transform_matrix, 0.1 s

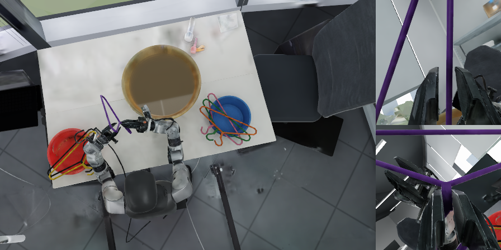R 319 49 328, 15 87 46, 69 24 -68, 10. L 294 63 399, 26 -79 55, -74 -53 -42, 17. Camera 25 -171 1478, 20 -4 -98, -20 -98 0
right matrix: 0.708 0.690 0.150 0.319 -0.420 0.241 0.875 0.049 0.567 -0.683 0.460 0.328; gripper: 0.010
left matrix: -0.622 -0.738 0.260 0.294 0.298 -0.530 -0.794 0.063 0.724 -0.417 0.550 0.399; gripper: 0.017

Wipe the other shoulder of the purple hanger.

right matrix: 0.703 0.693 0.161 0.319 -0.431 0.236 0.871 0.049 0.565 -0.681 0.465 0.327; gripper: 0.000
left matrix: -0.654 -0.743 0.146 0.291 0.421 -0.517 -0.745 0.059 0.629 -0.425 0.651 0.399
